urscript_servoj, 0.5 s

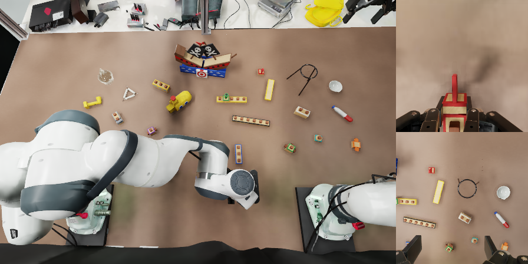R joints 3 0 0 -94 4 92 -1, 547 -486 450, -5 6 -100, 2 -100 -6, 87. L joints -68 38 -19 -108 20 142 -9, 49 -99 34, 0 0 -100, -100 0 0, 32. Camera 10 0 946, 31 4 -95, 1 -100 -4
servoj([0.0542, 0.0017, -0.0049, -1.6453, 0.0646, 1.6043, -0.0107]) # right
rq_move(2) # right
servoj([-1.1836, 0.6597, -0.3278, -1.8806, 0.3429, 2.4774, -0.1545]) # left
rq_move(163) # left

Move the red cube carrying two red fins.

servoj([-1.1922, 0.6845, -0.3171, -1.8753, 0.3471, 2.4977, -0.1580]) # left
rq_move(254) # left
